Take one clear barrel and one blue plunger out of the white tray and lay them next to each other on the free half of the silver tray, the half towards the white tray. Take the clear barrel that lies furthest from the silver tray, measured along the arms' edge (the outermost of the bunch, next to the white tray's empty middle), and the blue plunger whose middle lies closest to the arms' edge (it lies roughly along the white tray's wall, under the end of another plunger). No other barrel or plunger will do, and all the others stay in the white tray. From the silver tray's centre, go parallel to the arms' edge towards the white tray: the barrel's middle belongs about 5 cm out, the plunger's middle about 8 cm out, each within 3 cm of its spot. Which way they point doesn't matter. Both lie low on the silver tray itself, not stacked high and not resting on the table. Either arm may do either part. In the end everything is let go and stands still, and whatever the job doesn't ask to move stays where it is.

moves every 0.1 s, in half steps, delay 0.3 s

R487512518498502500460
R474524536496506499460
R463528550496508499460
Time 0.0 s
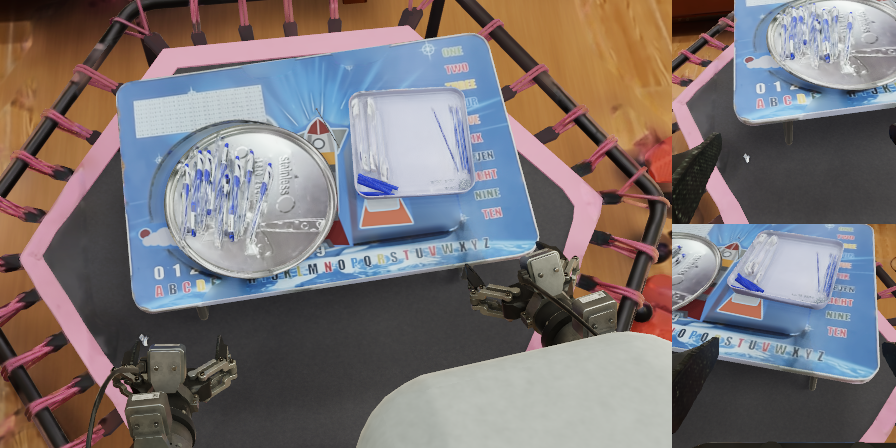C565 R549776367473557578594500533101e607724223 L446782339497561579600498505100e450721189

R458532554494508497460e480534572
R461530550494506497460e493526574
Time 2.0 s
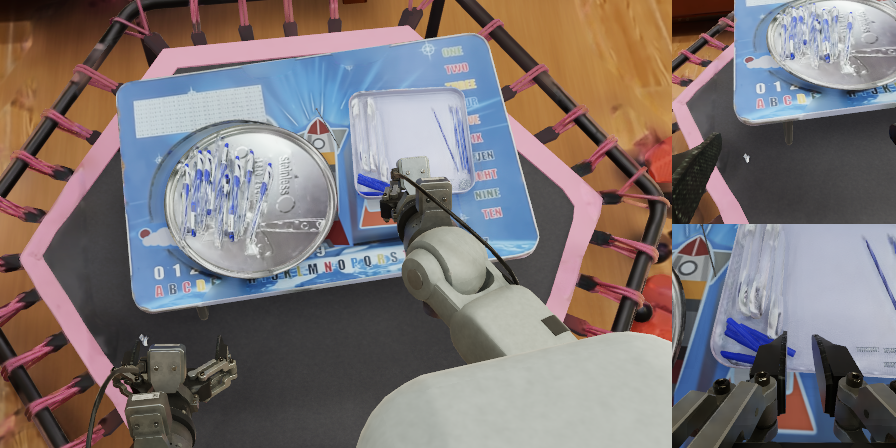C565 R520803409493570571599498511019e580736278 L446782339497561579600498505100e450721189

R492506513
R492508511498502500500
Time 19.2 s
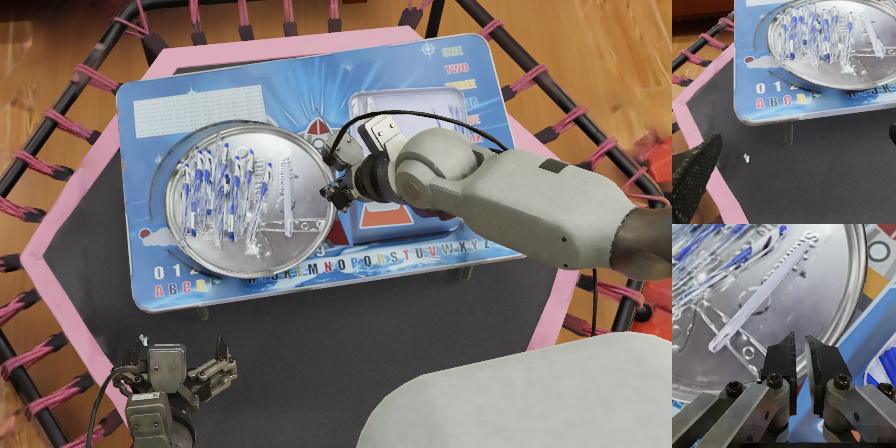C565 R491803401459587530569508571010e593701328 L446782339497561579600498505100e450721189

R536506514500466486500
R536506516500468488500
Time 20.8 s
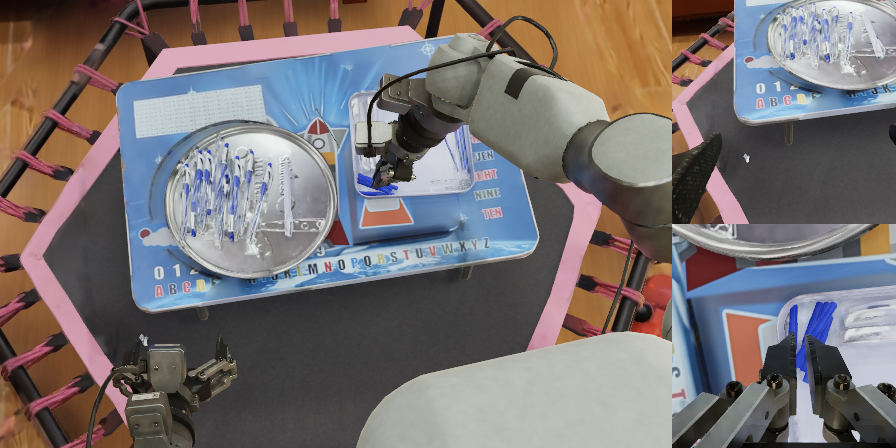C565 R510807405471596503503498600010e573684340 L446782339497561579600498505100e450721189

R501504496
R501504496
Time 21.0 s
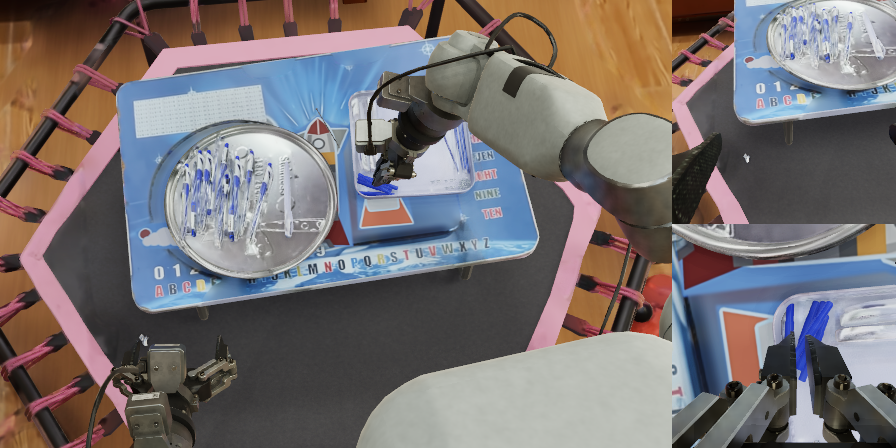C565 R510807405472596503503498600010e572685340 L446782339497561579600498505100e450721189

hold
hold
hold
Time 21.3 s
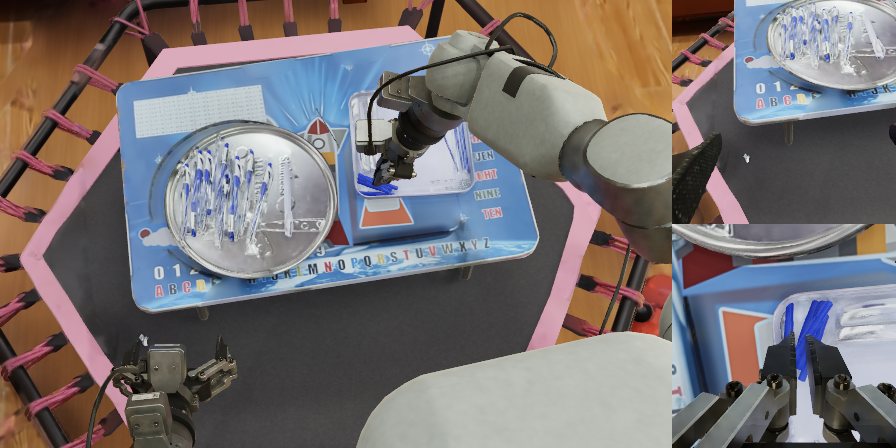C565 R510807405472596503503498600010e572685340 L446782339497561579600498505100e450721189

hold
R496502499
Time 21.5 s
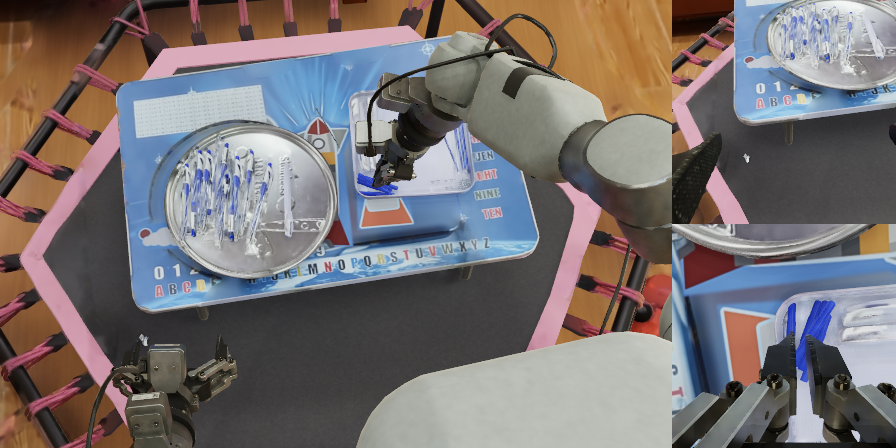C565 R510807405472596503503498600010e572685340 L446782339497561579600498505100e450721189

R490504496
R489504496500498500500
R488506498
R488506498498498500500
R490506496
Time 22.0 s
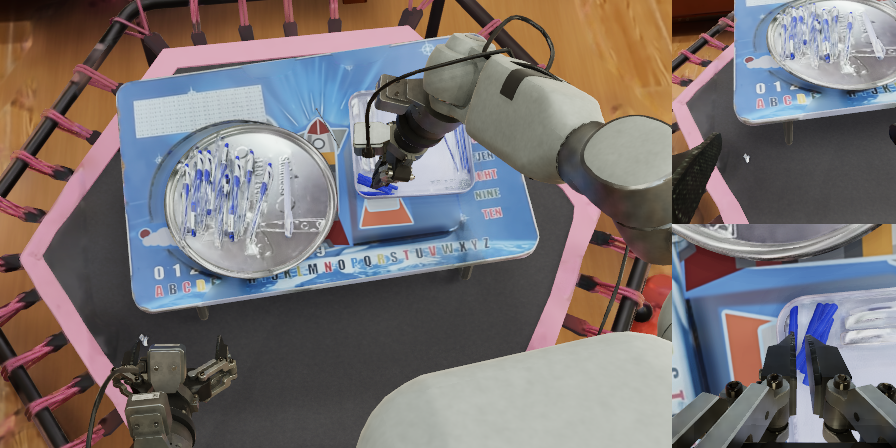C565 R509808405472596502503498600010e571685340 L446782339497561579600498505100e450721189

R496510499
R500514500
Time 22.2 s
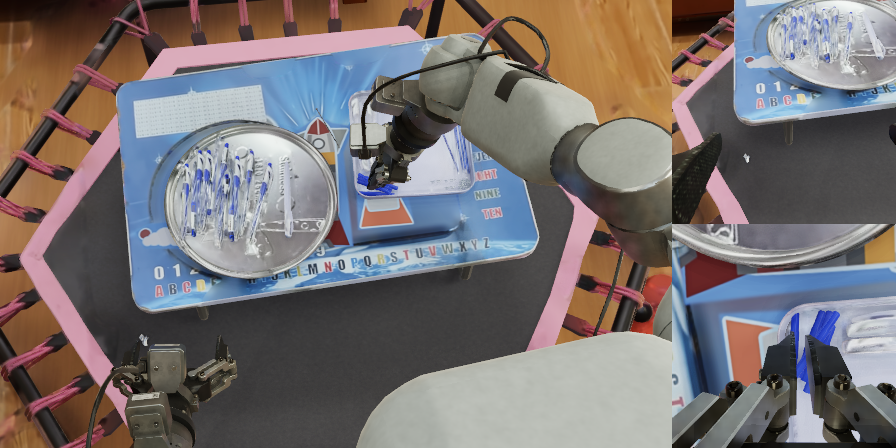C565 R508808404472596502502499600010e570686339 L446782339497561579600498505100e450721189

R498512500
R498512500
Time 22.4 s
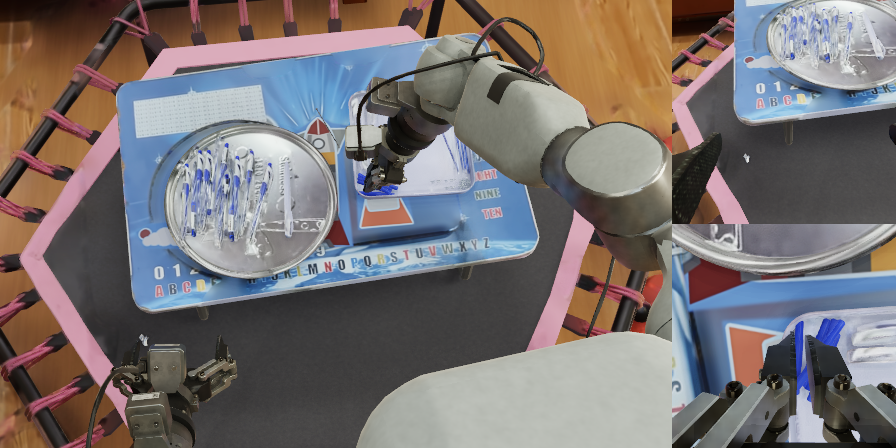C565 R507809404472596501501499600010e567687339 L446782339497561579600498505100e450721189

R502512502
R502512500
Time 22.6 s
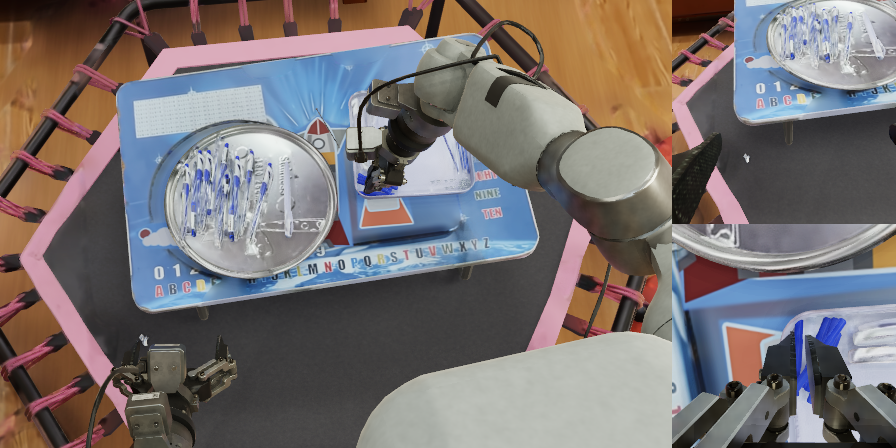C565 R507810404472596501502499600010e566688338 L446782339497561579600498505100e450721189

R502508500
R500506500
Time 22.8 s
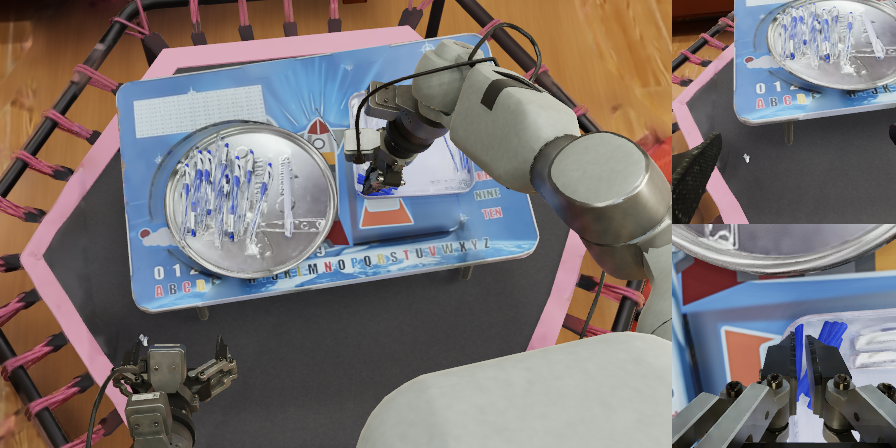C565 R506811404472596501501499600010e564689337 L446782339497561579600498505100e450721189

R500504500
R500504498
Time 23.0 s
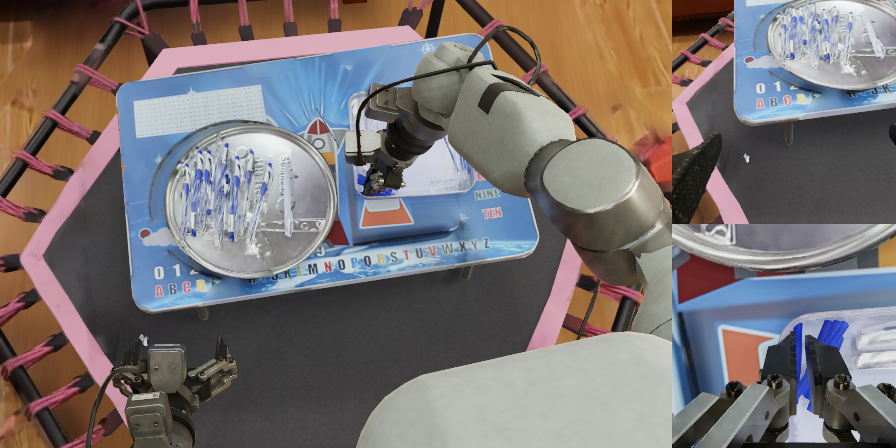C565 R507812404472596501502499600010e563691336 L446782339497561579600498505100e450721189

R500504498
R500506500e485512491
